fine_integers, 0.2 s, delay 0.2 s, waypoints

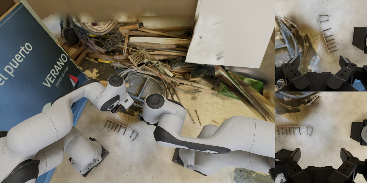R 128 -43 474, 3 -1 -100, -37 -93 0, 85. L 251 139 418, 3 3 -100, -78 63 0, 85. Camera -119 24 1306, 48 1 -88, 3 -100 1
12789,-4323,47351,30803,-5935,425,8493,25115,13941,41774,-13331,28013,243,8494

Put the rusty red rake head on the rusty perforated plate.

12789,-4323,47351,30803,-5935,425,8493,24122,13406,30274,-13798,27147,595,8494
